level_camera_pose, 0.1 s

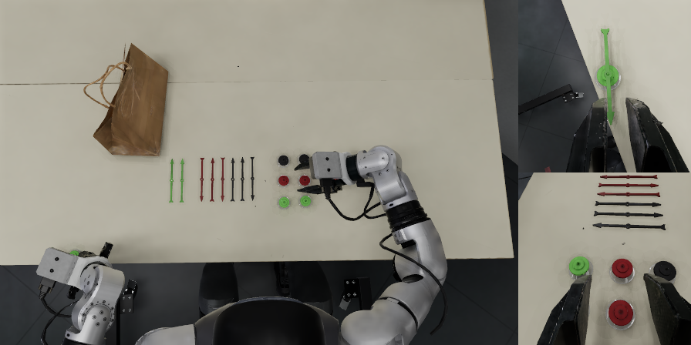R 84 808 132, -81 58 -10, -10 2 99, 37. L -350 806 -30, -58 79 21, 34 0 94, 12. Camera 860, 0 98 18, 100 0 0
R521702283419558490490502599037 L413702243442579521534500594012

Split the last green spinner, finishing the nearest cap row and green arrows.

R521701284419557491490501600038 L412701242441578520533502594012
